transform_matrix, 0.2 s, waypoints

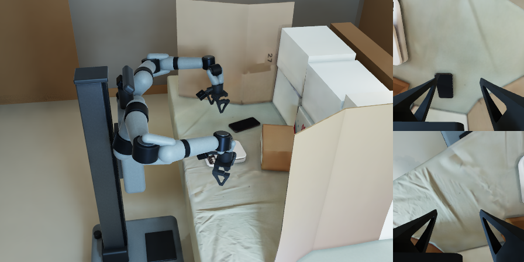R 386 -257 113, -1 0 -100, 43 90 -1, 89. L 462 262 118, 0 0 -100, -33 94 0, 89. Base. Camera 63 -1554 1242, 13 81 -56, 99 -16 0
right matrix: -0.901 0.434 -0.009 0.386 0.434 0.901 -0.002 -0.257 0.007 -0.006 -1.000 0.113; gripper: 0.089
left matrix: -0.943 -0.332 -0.002 0.462 -0.332 0.943 0.000 0.262 0.002 0.001 -1.000 0.118; gripper: 0.089
base: 0.000 0.000 0.000

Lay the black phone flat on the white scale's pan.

right matrix: -0.901 0.434 -0.009 0.386 0.434 0.901 -0.004 -0.257 0.007 -0.008 -1.000 0.113
left matrix: -0.943 -0.333 -0.002 0.462 -0.333 0.943 -0.001 0.262 0.002 0.000 -1.000 0.118
base: 0.010 0.000 0.000
